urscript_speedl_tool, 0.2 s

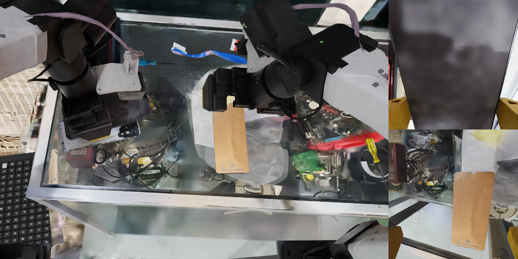R 121 592 270, -26 95 17, 97 25 8, 93. L -131 624 258, 14 99 -9, 27 -13 -95, 71. Camera 707, 7 94 34, 100 -7 0

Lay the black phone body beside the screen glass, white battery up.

speedl(in_tool([0.009, -0.024, -0.059, 0.57, 0.32, -0.11]), a=5) # right
rq_move(0) # right
speedl(in_tool([0.101, 0.039, -0.042, -0.49, 0.52, -0.14]), a=5) # left
rq_move(75) # left
